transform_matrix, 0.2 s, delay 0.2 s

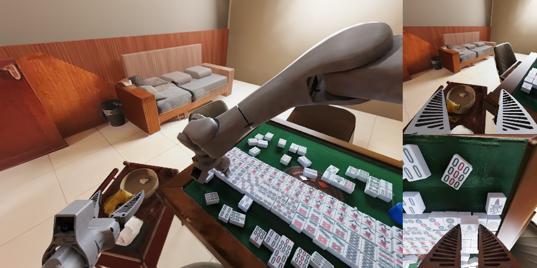R 517 -69 44, 37 -33 -87, 66 75 0, 36. L 343 269 141, 93 2 -37, 2 -100 -2, 119. Base. Camera 49 25 583, 81 0 -59, 0 -100 0
right matrix: -0.648 0.664 0.373 0.517 0.578 0.747 -0.327 -0.069 -0.496 0.004 -0.868 0.044; gripper: 0.036
left matrix: 0.370 0.016 0.929 0.343 -0.014 -1.000 0.023 0.269 0.929 -0.021 -0.370 0.141; gripper: 0.119
base: 0.000 0.000 0.000

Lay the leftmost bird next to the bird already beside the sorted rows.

right matrix: -0.644 0.666 0.377 0.506 0.579 0.746 -0.329 -0.051 -0.500 0.007 -0.866 0.038; gripper: 0.026
left matrix: 0.371 0.016 0.929 0.343 -0.014 -1.000 0.023 0.269 0.929 -0.021 -0.370 0.141; gripper: 0.118
